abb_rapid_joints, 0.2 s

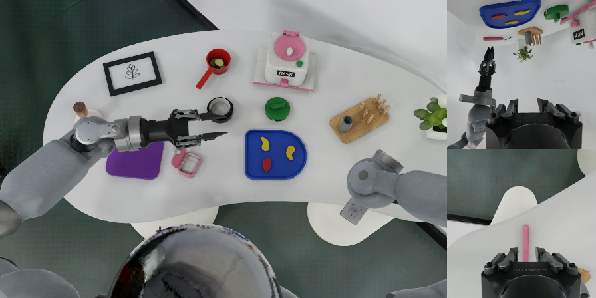R joints 36 25 -112 121 -36 -16 -56, 377 -361 52, 31 -22 -92, 58 82 0, 30. L joints 39 -41 25 -83 131 28 -48, 458 1 200, 13 -99 3, 98 14 17, 36. Camera 2 -20 1143, 39 2 -92, 4 -100 0
T_ROB_R: MoveAbsJ [35.7,25.3,-111.5,120.7,-36.1,-15.6,-56.3], vmax, fine, tool0;
T_ROB_R: g_MoveTo 29.7;
T_ROB_L: MoveAbsJ [39.1,-41.4,25.3,-82.7,130.8,28.3,-48.4], vmax, fine, tool0;
T_ROB_L: g_MoveTo 36.2;

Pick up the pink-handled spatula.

T_ROB_R: MoveAbsJ [35.6,25.5,-111.6,120.7,-36.2,-15.5,-56.3], vmax, fine, tool0;
T_ROB_R: g_MoveTo 30.0;
T_ROB_L: MoveAbsJ [39.0,-41.4,25.3,-83.1,131.0,28.1,-48.2], vmax, fine, tool0;
T_ROB_L: g_MoveTo 36.4;
